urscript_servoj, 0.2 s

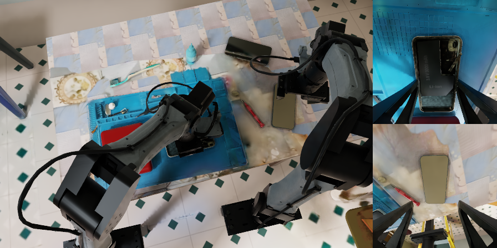R joints -30 104 78 -65 0 -8, 286 -383 83, -1 1 -100, -37 -93 0, 86. L joints -48 114 77 -50 4 39, 242 -63 22, -2 -9 -100, -100 -5 2, 70. Camera 48 -16 798, 30 -6 -95, -21 -98 0
servoj([-0.5210, 1.8216, 1.3690, -1.1313, 0.0023, -0.1400]) # right
rq_move(32) # right
servoj([-0.8337, 1.9898, 1.3402, -0.8678, 0.0727, 0.6882]) # left
rq_move(73) # left

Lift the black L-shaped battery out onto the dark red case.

rq_move(31) # right
servoj([-0.8055, 1.9518, 1.2590, -0.7164, 0.1537, 0.7254]) # left
rq_move(90) # left
